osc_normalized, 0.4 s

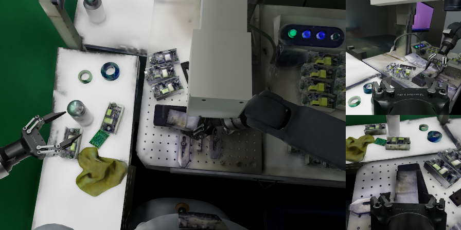R 383 26 40, 11 64 -76, 98 -17 0, 77. L 305 336 188, 63 -73 -26, -75 -66 4, 78. Camera 95 44 973, 31 3 -95, 8 -100 0

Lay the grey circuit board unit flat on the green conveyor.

[-0.007, 0.013, 0.001, 0.006, 0.000, -0.003, 0.30, 0.003, -0.005, 0.000, 0.000, -0.001, 0.001, -0.53]
